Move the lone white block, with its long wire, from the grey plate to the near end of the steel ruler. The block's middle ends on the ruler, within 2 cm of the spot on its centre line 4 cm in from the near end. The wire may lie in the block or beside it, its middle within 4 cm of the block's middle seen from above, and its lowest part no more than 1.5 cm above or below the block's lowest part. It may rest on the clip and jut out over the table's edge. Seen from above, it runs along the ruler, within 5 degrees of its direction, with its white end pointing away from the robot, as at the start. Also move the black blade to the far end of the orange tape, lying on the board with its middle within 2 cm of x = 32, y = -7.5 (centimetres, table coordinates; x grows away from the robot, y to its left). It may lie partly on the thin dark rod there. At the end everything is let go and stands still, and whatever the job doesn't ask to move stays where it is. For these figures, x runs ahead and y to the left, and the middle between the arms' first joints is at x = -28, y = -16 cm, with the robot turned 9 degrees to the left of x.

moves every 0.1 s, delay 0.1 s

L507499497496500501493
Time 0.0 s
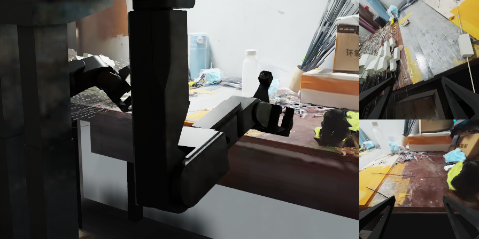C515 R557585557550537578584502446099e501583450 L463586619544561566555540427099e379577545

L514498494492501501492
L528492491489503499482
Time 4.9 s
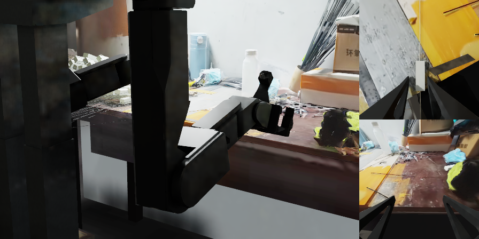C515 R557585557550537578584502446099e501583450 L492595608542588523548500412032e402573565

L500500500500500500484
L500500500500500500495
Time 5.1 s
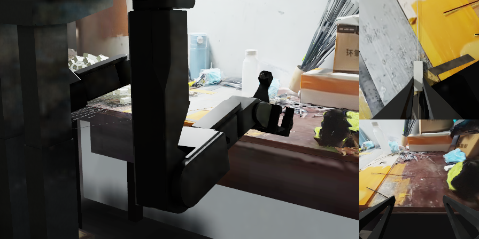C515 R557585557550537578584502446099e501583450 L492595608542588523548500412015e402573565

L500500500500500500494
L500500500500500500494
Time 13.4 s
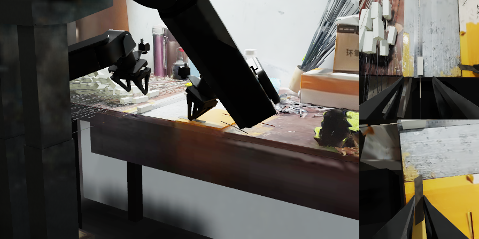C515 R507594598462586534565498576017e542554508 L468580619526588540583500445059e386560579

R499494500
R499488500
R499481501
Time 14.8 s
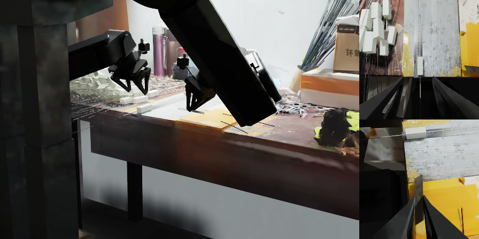C515 R506588598462586533564499576017e543553508 L468580619526588540583500445059e386560579

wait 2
R507501504500505500490
R512501509500509500490
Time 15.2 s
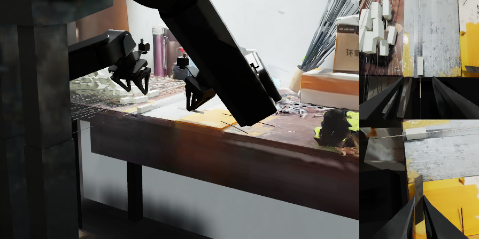C515 R507587598462586534565499576017e543553508 L468580619526588540583500445059e386560579

R518503513499513500490
R520504515499515500490
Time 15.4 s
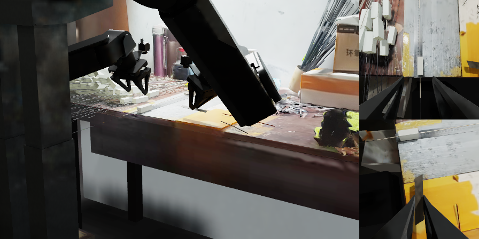C515 R510587600464586537570498571017e543553508 L468580619526588540583500445059e386560579

R522505517499516500490
R520505517499516501490
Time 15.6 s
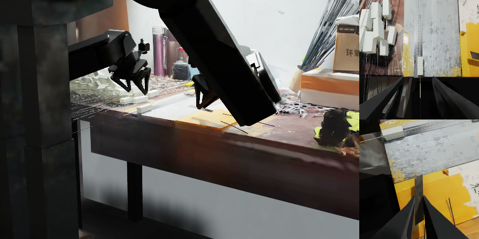C515 R515587603470586541578498562017e543553508 L468580619526588540583500445059e386560579

R517504518499516501490
R514504519499516501490
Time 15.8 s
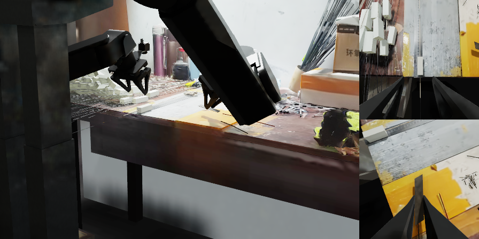C515 R521588606475586544585498552017e543553508 L468580619526588540583500445059e386560579

R514503520499516501490
R515503520499515501490
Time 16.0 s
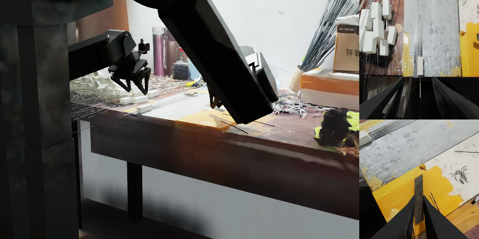C515 R525588610480586547591498541017e542553510 L468580619526588540583500445059e386560579

R514504518499515501490
R512506516499516501490
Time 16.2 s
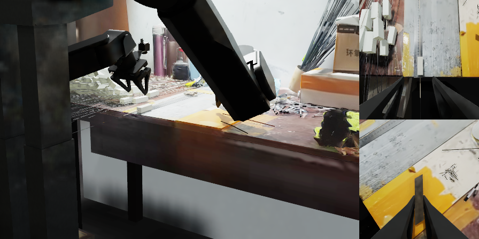C515 R530588613486586549595498530017e541552512 L468580619526588540583500445059e386560579

R504513511499509501490
R498519508499503501490
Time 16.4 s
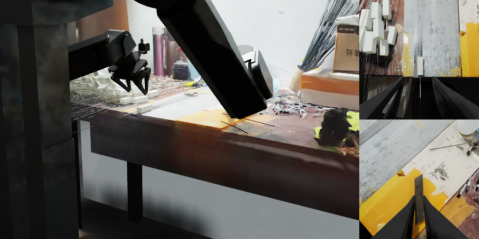C515 R533589616491586550598499520017e540552513 L468580619526588540583500445059e386560579

R498518504
R496514501
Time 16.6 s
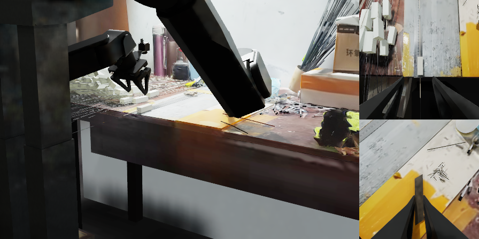C515 R534592617491586551598499518017e539552514 L468580619526588540583500445059e386560579

R493507501499499501514
R491505502499499500511
